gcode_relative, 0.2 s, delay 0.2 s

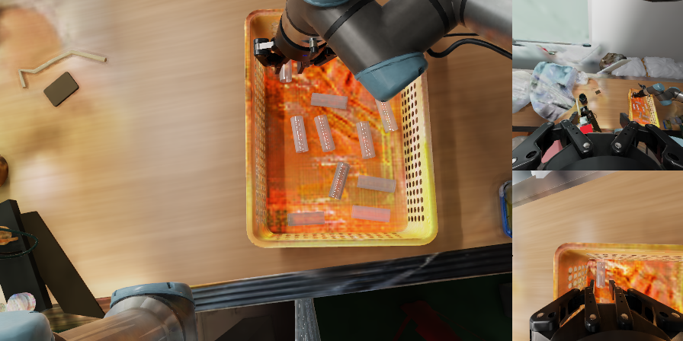R 538 139 49, 3 23 -97, -10 -97 -23, 35. L 258 619 707, 47 -4 -88, 0 -100 4, 88. Camera 220 114 906, 17 12 -98, -14 -98 -15

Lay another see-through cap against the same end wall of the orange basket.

T1 G91 G1 X-7.9 Y-9.5 Z-0.8 A-2.1 B-1.3 C9.2 S33.8
